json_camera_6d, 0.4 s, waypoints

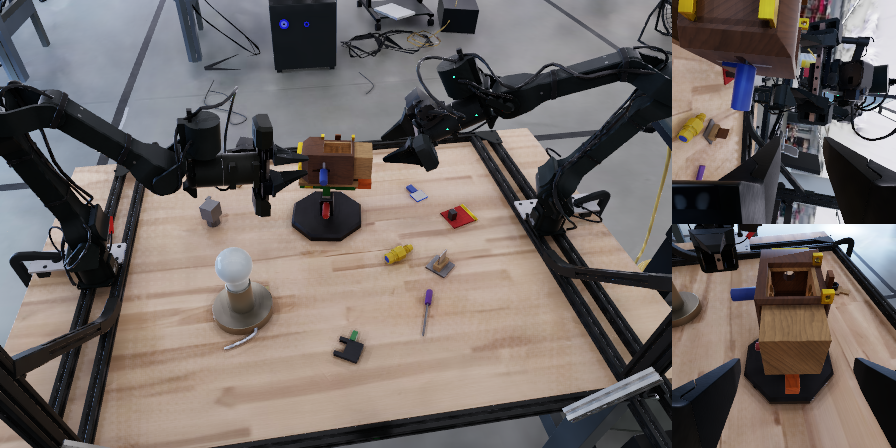R 104 -153 940, -87 35 35, 3 -68 74, 72. L -63 -107 866, 95 -9 29, 11 -79 -60, 26. Camera 726, 0 -73 -69
{"right": {"position": [0.104, -0.153, 0.940], "rotation": [-0.493, -0.649, -0.580, 0.026, -0.677, 0.735], "gripper": 0.072}, "left": {"position": [-0.063, -0.107, 0.866], "rotation": [-0.280, -0.607, 0.744, 0.107, -0.790, -0.604], "gripper": 0.026}}

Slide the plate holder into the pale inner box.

{"right": {"position": [0.104, -0.153, 0.940], "rotation": [-0.492, -0.650, -0.579, 0.027, -0.677, 0.736], "gripper": 0.072}, "left": {"position": [-0.047, -0.101, 0.768], "rotation": [-0.464, -0.399, 0.791, 0.321, -0.908, -0.270], "gripper": 0.056}}
